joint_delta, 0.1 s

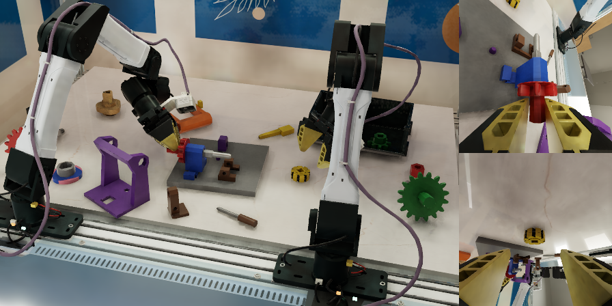R joints 3 124 95 -79 -24 51, 332 -216 55, -32 39 -86, -78 -62 0, 73. L joints -17 123 80 -73 55 65, 257 84 70, -46 -72 -52, -71 -5 70, 20. Camera -816 -344 756, 82 23 -52, 27 -96 0

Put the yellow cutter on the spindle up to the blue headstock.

R504499487516498504501 L500500500500500500480
